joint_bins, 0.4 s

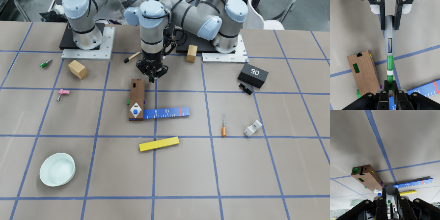R joints 158 -77 133 -154 -136 -101, 224 11 113, 70 -18 -69, 26 97 0, 18. L joints -125 -100 -116 -53 91 161, 336 -19 117, 3 -1 -100, 26 97 0, 10. Camera 891 -2 803, -51 5 -86, 1 100 5

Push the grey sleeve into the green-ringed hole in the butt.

128 128 128 128 128 128 0 128 129 127 128 128 128 1
